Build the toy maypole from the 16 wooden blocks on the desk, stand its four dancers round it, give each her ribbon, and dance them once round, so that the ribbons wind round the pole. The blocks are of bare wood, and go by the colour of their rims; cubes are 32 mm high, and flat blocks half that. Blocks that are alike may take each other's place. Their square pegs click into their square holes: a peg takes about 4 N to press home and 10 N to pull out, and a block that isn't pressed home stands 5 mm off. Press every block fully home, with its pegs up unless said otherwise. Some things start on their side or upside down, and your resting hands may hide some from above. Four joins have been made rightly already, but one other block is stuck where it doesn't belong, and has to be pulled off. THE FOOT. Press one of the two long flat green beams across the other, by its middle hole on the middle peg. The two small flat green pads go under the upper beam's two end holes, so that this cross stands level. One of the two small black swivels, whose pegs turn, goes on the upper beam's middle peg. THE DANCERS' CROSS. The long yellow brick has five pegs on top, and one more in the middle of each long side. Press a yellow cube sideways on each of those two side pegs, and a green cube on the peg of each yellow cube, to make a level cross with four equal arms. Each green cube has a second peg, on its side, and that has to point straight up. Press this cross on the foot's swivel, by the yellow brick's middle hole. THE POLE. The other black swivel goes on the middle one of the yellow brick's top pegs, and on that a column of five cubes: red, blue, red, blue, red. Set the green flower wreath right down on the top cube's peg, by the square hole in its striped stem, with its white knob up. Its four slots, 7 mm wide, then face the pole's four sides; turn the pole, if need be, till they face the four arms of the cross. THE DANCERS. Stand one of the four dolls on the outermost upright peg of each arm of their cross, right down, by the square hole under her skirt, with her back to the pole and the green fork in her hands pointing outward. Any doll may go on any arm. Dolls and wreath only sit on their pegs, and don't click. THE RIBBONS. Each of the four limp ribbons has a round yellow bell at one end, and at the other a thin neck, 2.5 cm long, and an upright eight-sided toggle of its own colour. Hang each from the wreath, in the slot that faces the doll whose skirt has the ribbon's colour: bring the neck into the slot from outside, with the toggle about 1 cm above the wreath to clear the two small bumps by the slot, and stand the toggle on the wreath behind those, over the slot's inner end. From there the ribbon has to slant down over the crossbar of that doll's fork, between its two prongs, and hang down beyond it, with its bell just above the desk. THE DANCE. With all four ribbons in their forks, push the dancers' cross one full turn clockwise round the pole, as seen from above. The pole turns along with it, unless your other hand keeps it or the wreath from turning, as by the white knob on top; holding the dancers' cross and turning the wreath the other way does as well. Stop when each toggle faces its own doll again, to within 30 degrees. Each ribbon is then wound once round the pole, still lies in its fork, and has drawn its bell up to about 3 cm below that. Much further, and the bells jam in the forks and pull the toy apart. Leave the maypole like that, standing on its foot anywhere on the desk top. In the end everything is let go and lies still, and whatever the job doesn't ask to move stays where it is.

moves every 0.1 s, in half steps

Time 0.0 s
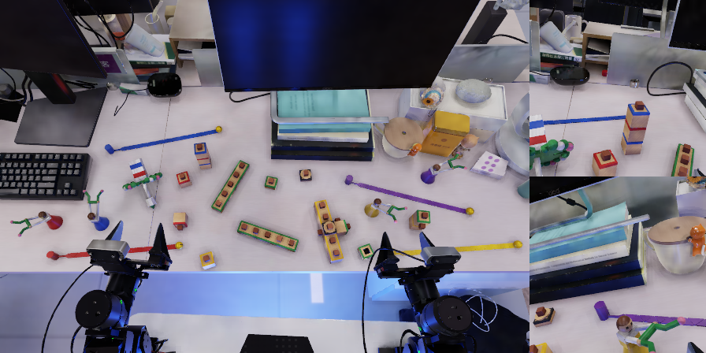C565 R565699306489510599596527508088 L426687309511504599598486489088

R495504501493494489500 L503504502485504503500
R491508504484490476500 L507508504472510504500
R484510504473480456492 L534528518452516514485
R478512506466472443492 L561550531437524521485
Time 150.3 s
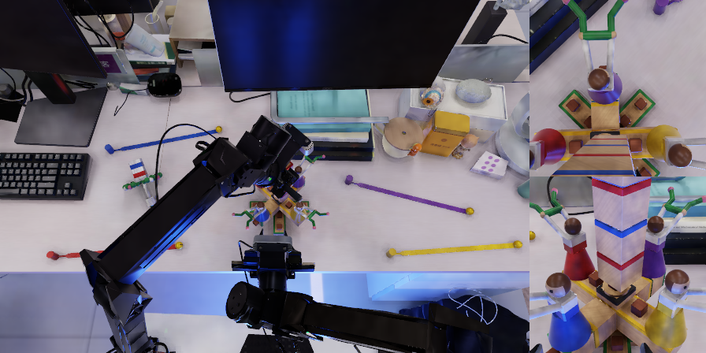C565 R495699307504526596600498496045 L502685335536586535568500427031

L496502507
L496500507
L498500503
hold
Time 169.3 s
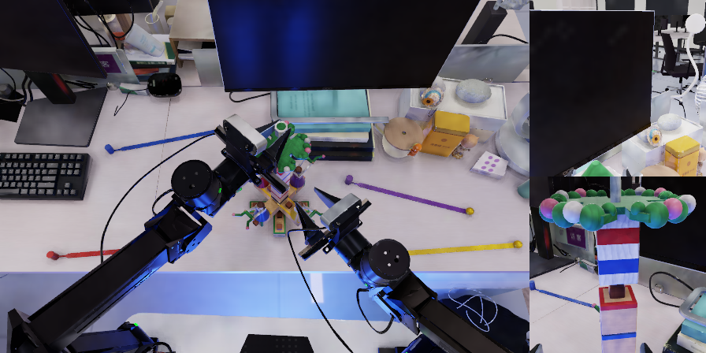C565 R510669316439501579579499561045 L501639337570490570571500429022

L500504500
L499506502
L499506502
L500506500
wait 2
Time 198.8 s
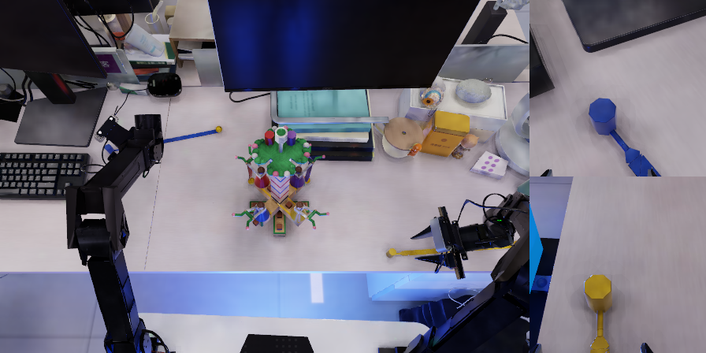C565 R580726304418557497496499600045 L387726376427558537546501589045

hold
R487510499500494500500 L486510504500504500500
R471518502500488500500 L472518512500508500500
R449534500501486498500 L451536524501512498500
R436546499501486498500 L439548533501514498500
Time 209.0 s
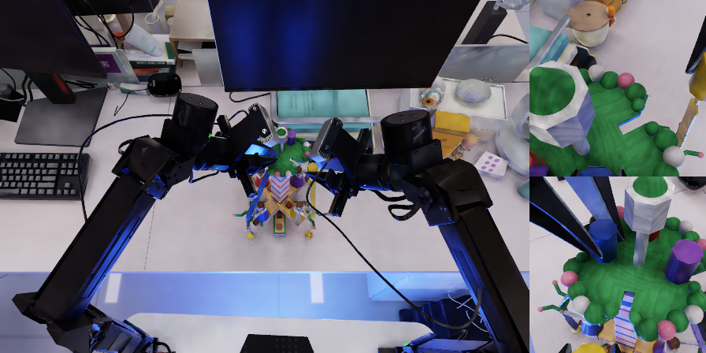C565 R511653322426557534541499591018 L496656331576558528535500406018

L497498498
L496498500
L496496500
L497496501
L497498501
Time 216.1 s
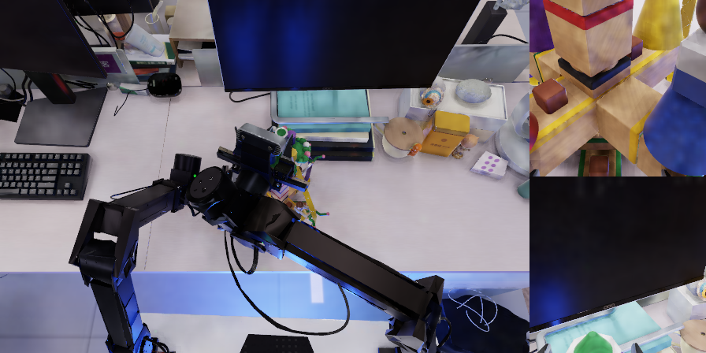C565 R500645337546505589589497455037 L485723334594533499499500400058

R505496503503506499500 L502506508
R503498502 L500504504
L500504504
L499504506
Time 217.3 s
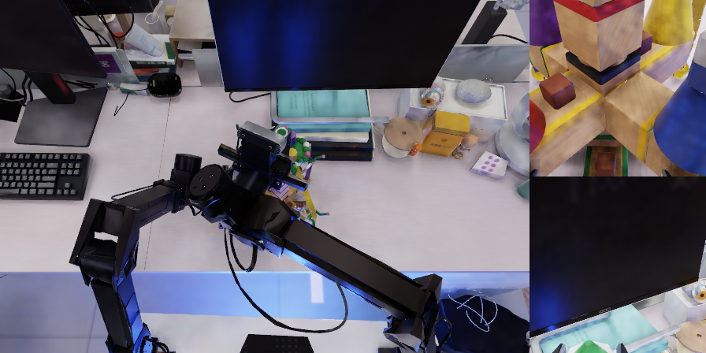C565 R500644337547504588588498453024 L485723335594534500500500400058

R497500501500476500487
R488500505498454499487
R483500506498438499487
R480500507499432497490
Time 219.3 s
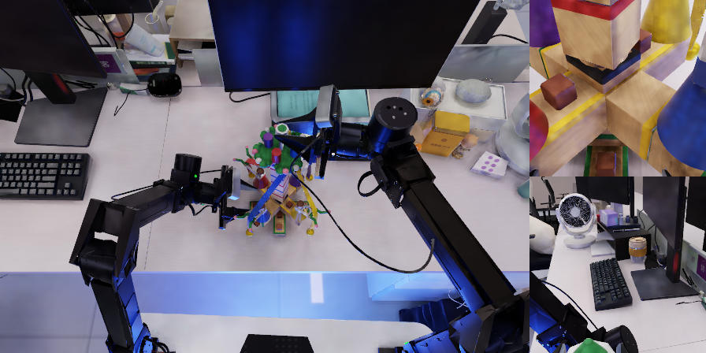C565 R496644337401502513513503599024 L485723335594535500500500400058

R496500475501430503490
R498502476499442502490
R501500479500454500490
R500500484500474500490
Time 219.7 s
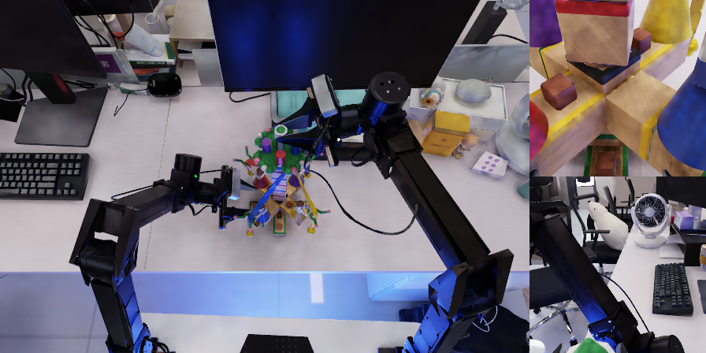C565 R496644336402501482482503598023 L485723335594535500500500400058

R501500487500486500490
R502500489500492500517
R502502489500494500517
R501502491500496500512
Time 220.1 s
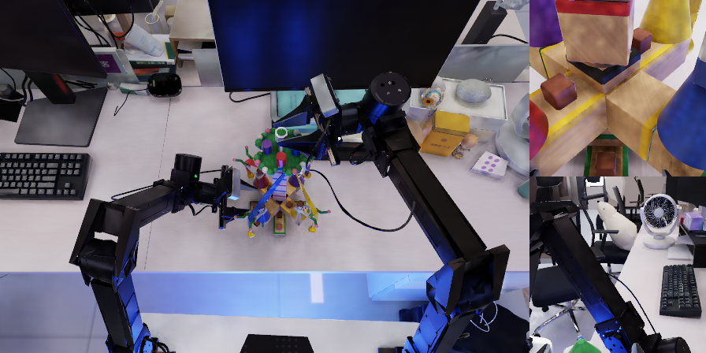C565 R496644335402501479479503598038 L485723335594535500500500400058

R500502493
R500498493
R500500496
hold
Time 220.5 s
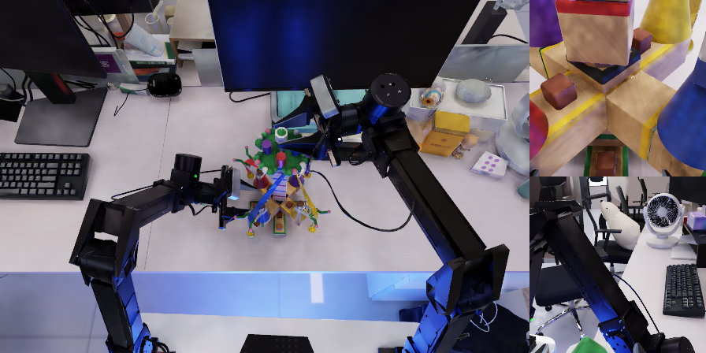C565 R496645335403501478478503597039 L485723335594535500500500400058

R500500500500518500500
R499500502501538498500
R498498511501568498500
R500498516502588497500
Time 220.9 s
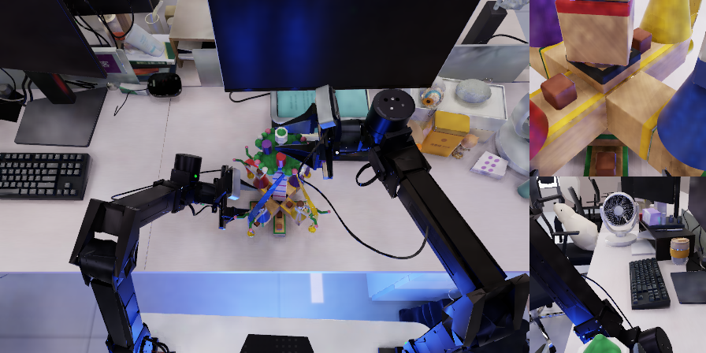C565 R496645334400502506507505600039 L485723335594535500500500400058

R503498523502600497500
R507498523502602497500
R511500525501604498500
R516502524499604497500
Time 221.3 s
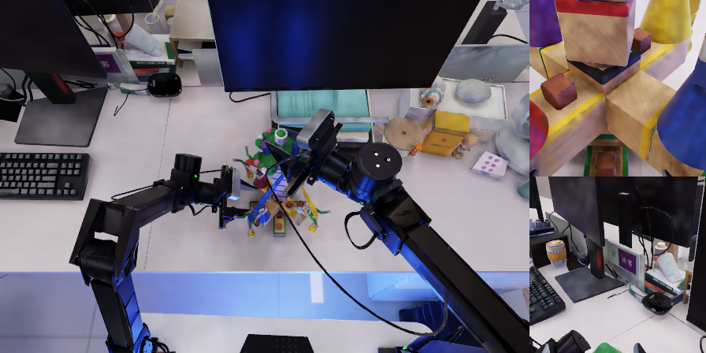C565 R495644335424504565565502576039 L485723335594535500500500400058

R522502522499604497500
R526502520499606497500
R526500515499606497500
R528500512499606497500
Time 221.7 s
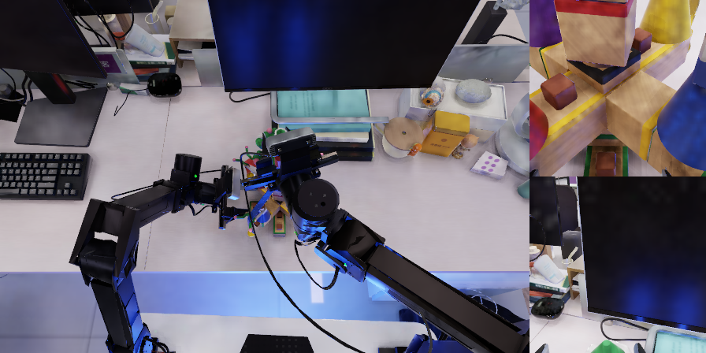C565 R496645337479506598598499521039 L485723335594535500500500400058

R529500506499606497500
R530500501500604500500
R527500497500586500500
R525502494501566498500
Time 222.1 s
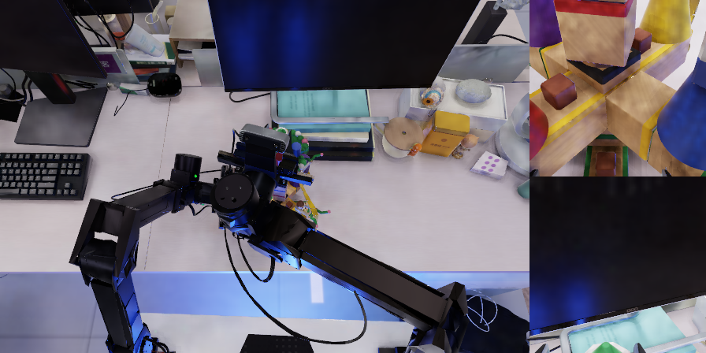C565 R498644338537505593593498463039 L485723335594535500500500400058

R517502494499536497500
R513506494499516497500
R508504495500506500500
R504500498
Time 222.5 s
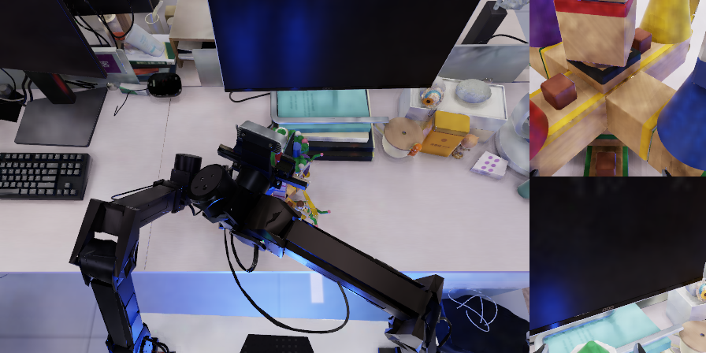C565 R500645338546506589589497454039 L485723335594535500500500400058

hold
hold
R504498498
hold
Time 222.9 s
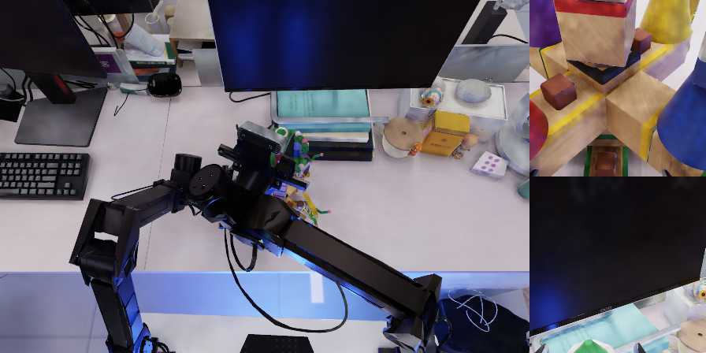C565 R500645338547505588588497453039 L485723335594535500500500400058

hold
hold
hold
hold
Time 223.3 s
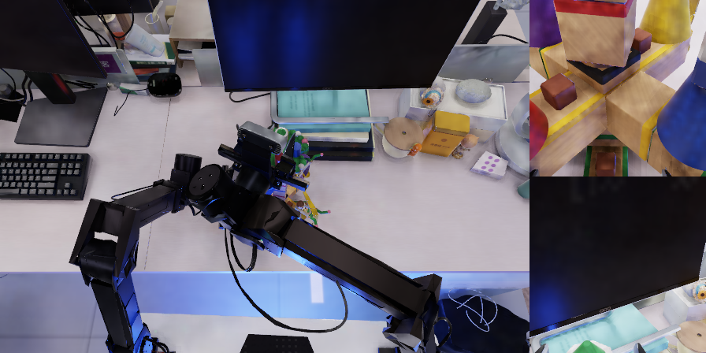C565 R500644338547505588588497453039 L485723335594535500500500400058

R500500500500500500470
R500500500500500500470
R500500500500500500483
R500500500500500500486
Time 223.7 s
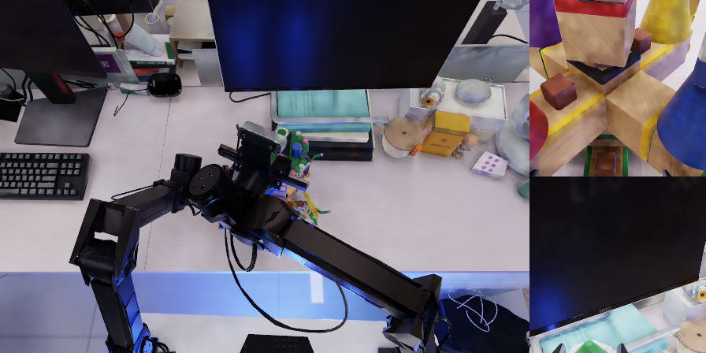C565 R500644338547505588588497453024 L485723335594535500500500400058

R499500502500500500486
R499500502500500500486
R499500502500488500490
R497502501500476500490
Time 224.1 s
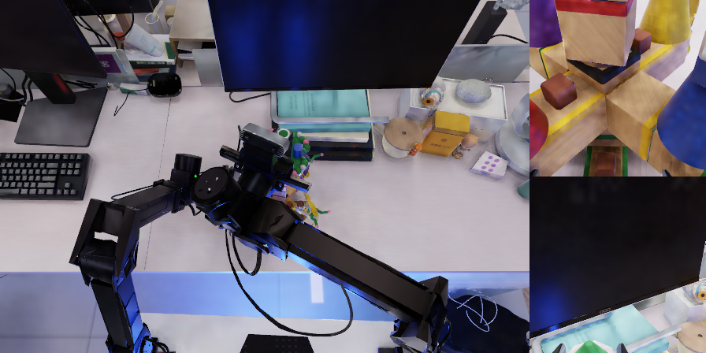C565 R501644337545504589589499455024 L485723335594534500500500400058

R489500507500454500490
R482500510498438499490
R479500508499430497490
R478500506501430498490
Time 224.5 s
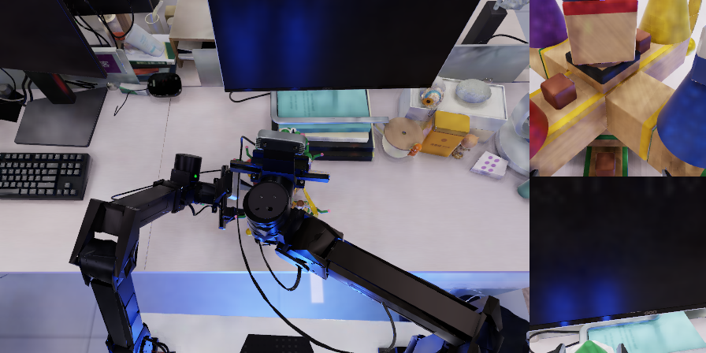C565 R501644338511505599599500489024 L485723335594534500500500400058

R480500502501432498490
R479500499500432500490
R480502498500432500490
R480500495502430501490
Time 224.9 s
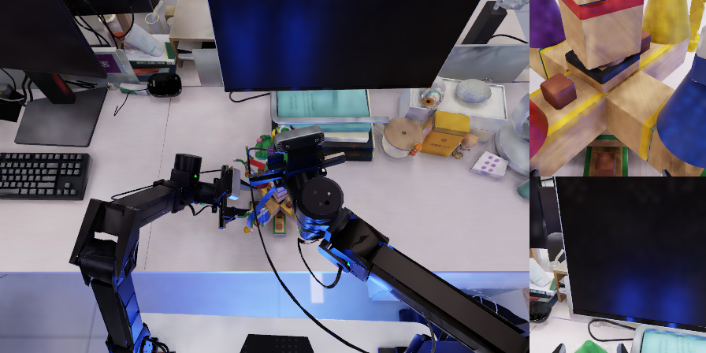C565 R500644338471505596596500529024 L485723335594534500500500400058

R479500492502430501490
R478502490502430501490
R482502487502430501490
R483502485502430501490
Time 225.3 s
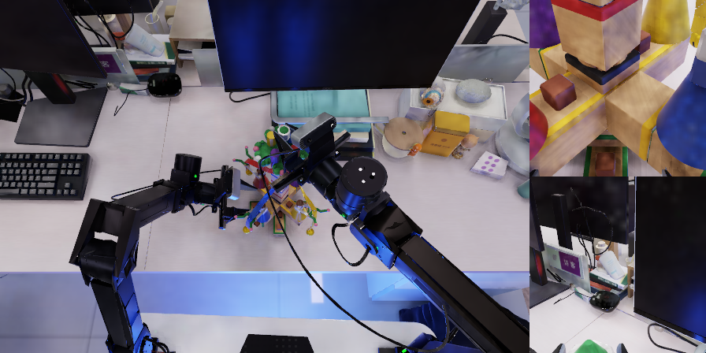C565 R498644338435505576576501565024 L485723335594534500500500400058

R484502484502428501490
R484502484501428503490
R486502480501428503490
R489502480502430501490
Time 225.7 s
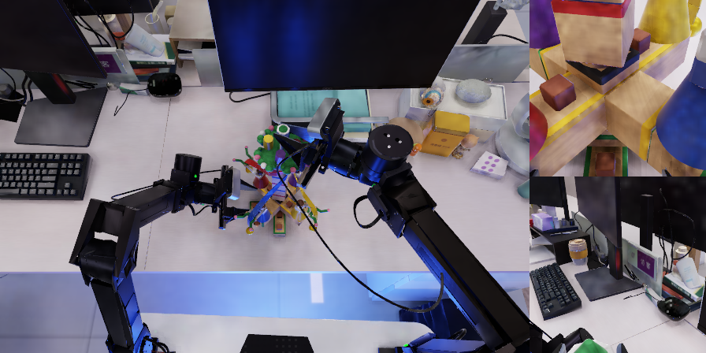C565 R497644338410503543543502590024 L485723335594534500500500400058

R492502479500430500490
R493500477500430500490
R495502476500430500490
R500502477501430503490
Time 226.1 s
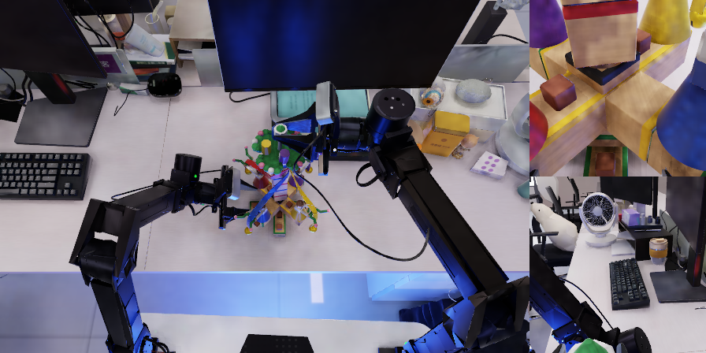C565 R496644337400502503503503600024 L485723335594534500500500400058

R503502479501442503490
R503500479500454500490
R503502483498474499490
R503502488498486499490
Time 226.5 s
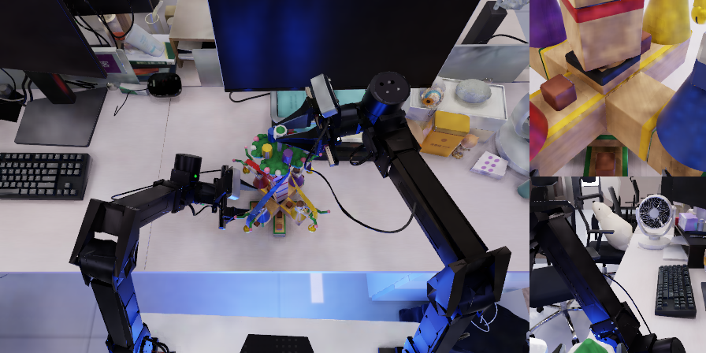C565 R496644336402500480480502598024 L485723335594534500500500400058

R503502490498492499517
R503502490498494499517
R502500492500496500512
R501502494
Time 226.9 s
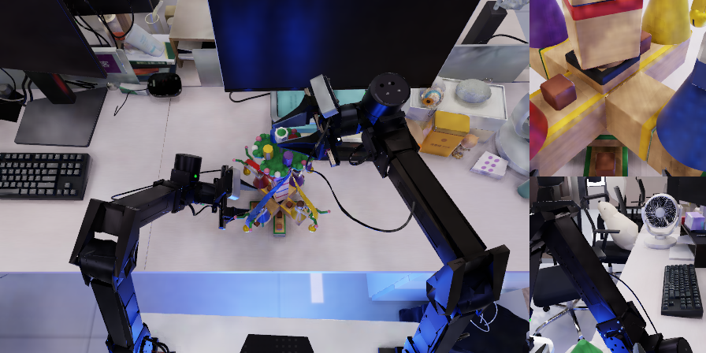C565 R496644335402501478478503598039 L485723335594534500500500400058

R500500496
hold
hold
R500500500498518499500
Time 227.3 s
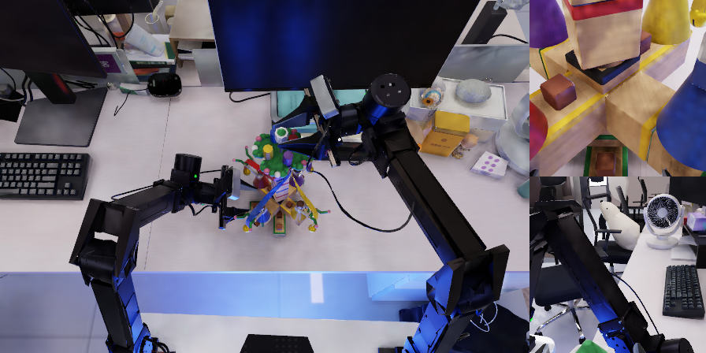C565 R496645334402501479479503598039 L485723335594534500500500400058

R500502504498538499500
R499498509501568498500
R501496514504588498500
R502494520504600498500
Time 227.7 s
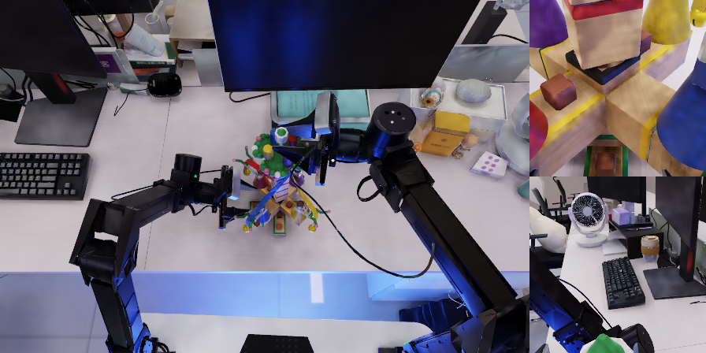C565 R496645334402503522522504597039 L485723335594534500500500400058

R507496523502602497500
R512498523500604496500
R516500524499604497500
R522500522501604498500
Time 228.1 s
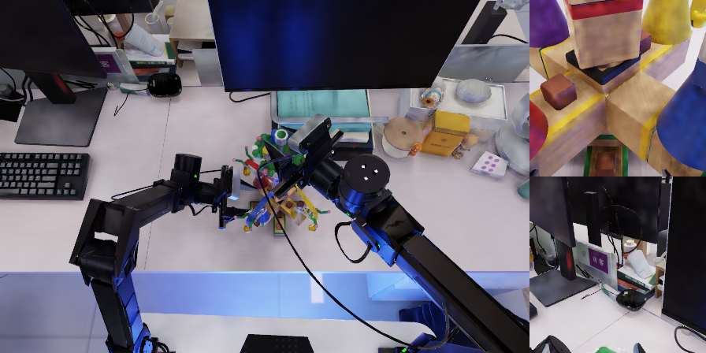C565 R495645336435505576576502565039 L485723335594534500500500400058

R526500520501606498500
R528500516499606497500
R529498510498606499500
R530496504500606500500
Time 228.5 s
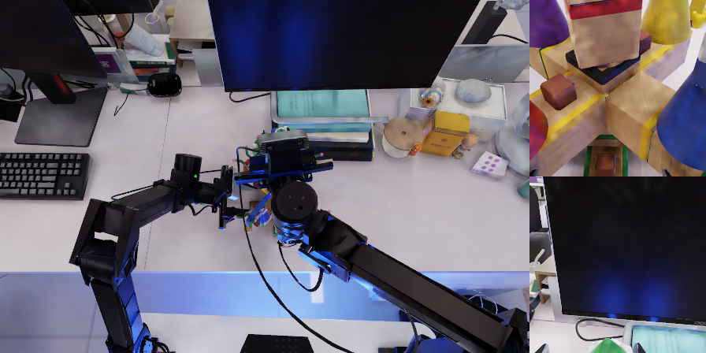C565 R497645338495506600600498505039 L485723335594534500500500400058

R528496500501604498500
R527498497501586498500
R525500494501566498500
R517500494502536501500
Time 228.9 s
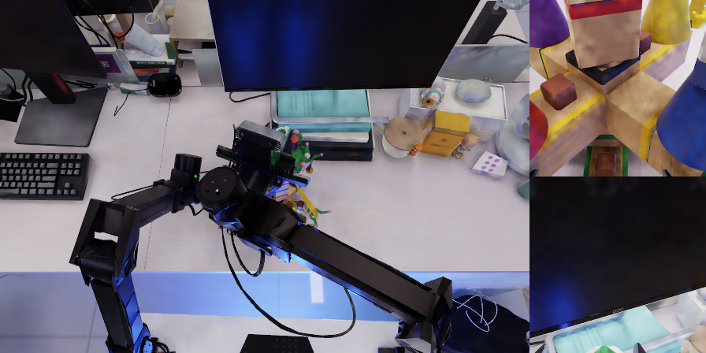C565 R499644338543505590590497457039 L485723335594534500500500400058

R513504494501516498500
R508502495
R505498496
R504496498
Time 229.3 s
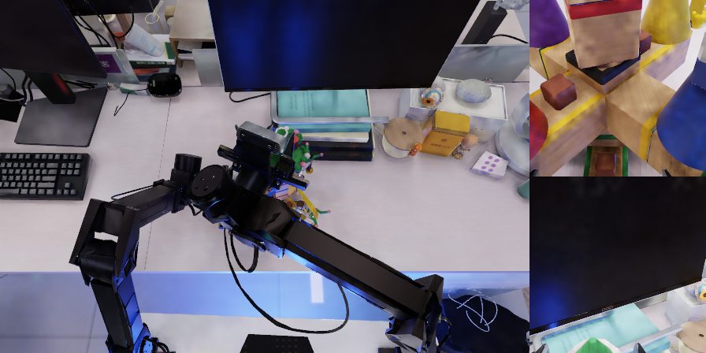C565 R500645338546505589589496454039 L485723335594534500500500400058

R504496498
R504498498
hold
hold
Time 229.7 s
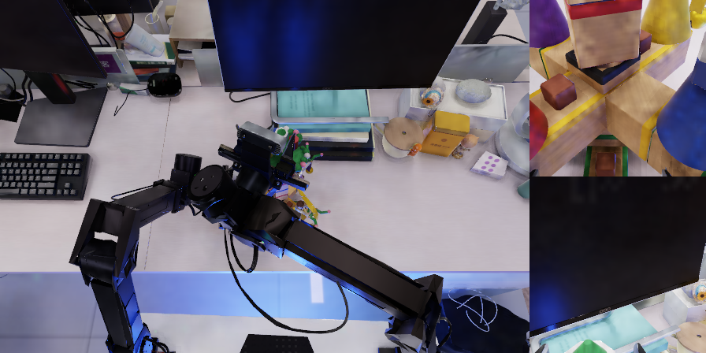C565 R500645338547504588588497453039 L485723335594534500500500400058

hold
R500500500500500500470
R500500500500500500470
R500500500500500500483
